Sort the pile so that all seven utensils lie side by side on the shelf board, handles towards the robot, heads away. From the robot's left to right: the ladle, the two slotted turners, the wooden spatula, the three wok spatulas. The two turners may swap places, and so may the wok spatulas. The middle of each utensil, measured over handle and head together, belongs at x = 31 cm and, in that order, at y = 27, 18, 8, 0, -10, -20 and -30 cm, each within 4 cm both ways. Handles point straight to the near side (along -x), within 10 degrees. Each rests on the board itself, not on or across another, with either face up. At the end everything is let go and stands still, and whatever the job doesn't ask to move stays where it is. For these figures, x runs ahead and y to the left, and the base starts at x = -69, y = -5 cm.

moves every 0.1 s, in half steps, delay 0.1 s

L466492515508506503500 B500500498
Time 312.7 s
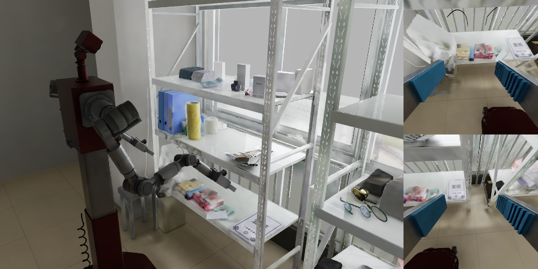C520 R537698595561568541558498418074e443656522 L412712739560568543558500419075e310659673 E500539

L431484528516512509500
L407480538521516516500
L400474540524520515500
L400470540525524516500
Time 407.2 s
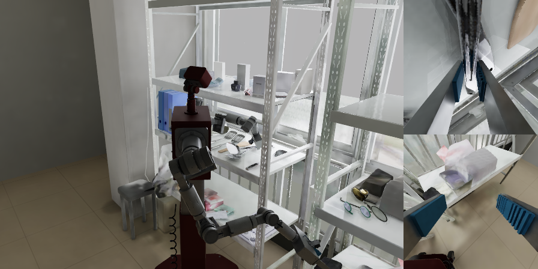C520 R629736507574568500501498400074e510695500 L600705743524582552478452585017e531649741 E550546

L500500500500500500484
L500500500501500502484
hold
hold
hold
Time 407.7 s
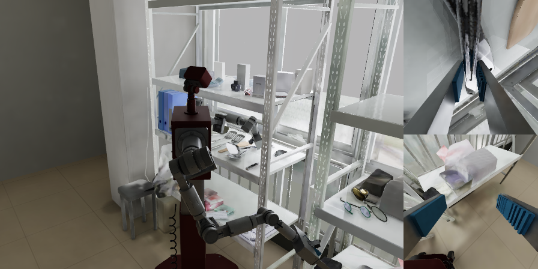C520 R629736507574568500501498400074e510695500 L599705744524582553478452585017e531649741 E550546

hold
L500498500
L500494500
L500490500
L500486500
L500486500
L500486500
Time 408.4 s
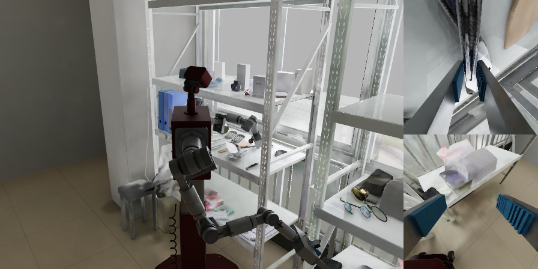C520 R629736507574568500501498400074e510695500 L599703744523582553478451585017e531649741 E550546

L500492500
hold
hold
hold
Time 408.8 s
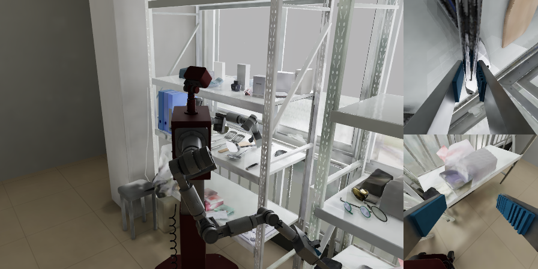C520 R629736507574568500501498400074e510695500 L599702744523582553478451585017e531648742 E550546

L500482500491500495490
L500466500481500492490
L497458505466496486490
L495460507454492480490
L483466526457480478490
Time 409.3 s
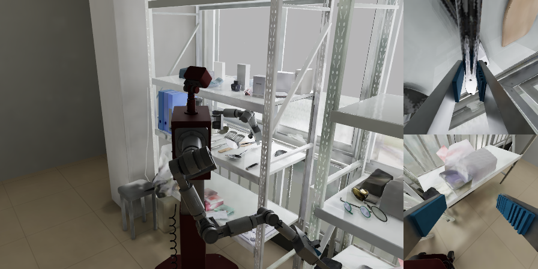C520 R629736507574568500501498400074e509695500 L599694744530589533472475593017e523645748 E550546

L472472539464470477490
L463484550478458484490
L462488552489450489490
L467494549493448495490
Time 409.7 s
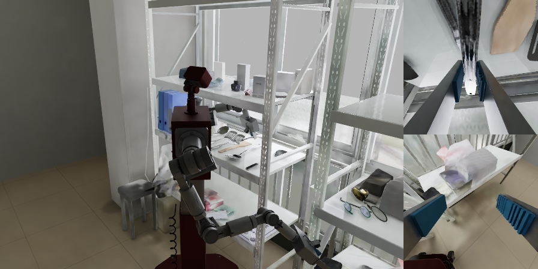C520 R629736507574568500502498400074e510695500 L593690752534590526448496585017e512644755 E550546

L469496545496446498490
L473500537497442500490
L478500530498442501490
L482500522500444500490
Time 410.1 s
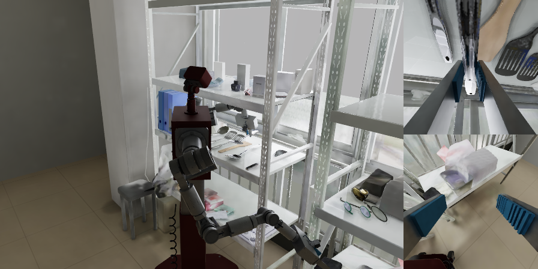C520 R630736507574568500502498400074e510695500 L586689762522591535417499556017e513644754 E550546

L482500516500442500490
L480502510501442502490
L479502506501442502490
L479504499500442500490
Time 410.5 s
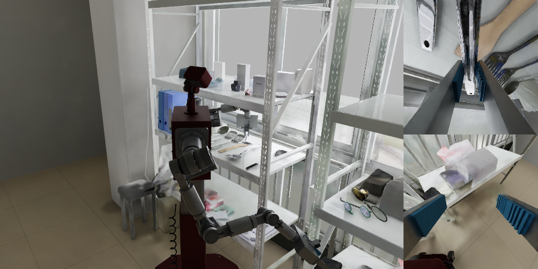C520 R630736507574568500502498400074e510695500 L581690765505591541401498515017e521644750 E550546

L479504493500442500490
L479504486501442502490
L478502482501442502490
L479504476501444502490
